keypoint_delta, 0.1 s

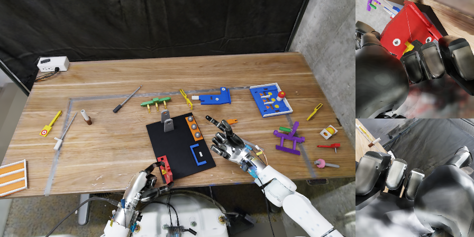R 122 646 413, -71 -63 32, 35 -71 -61, 94, tips -32 -114 239, -33 -229 237, 3 -143 142, 23 -147 143, 40 -148 124. L -35 796 281, 91 27 31, -33 0 95, 57, tips -49 134 234, -49 202 234, -19 151 138, 1 153 133, 18 163 120. Camera 875, 0 83 55, 100 0 0

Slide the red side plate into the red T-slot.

R500500500500500500499500500 L498500507498500504501500496t500500500i500499500
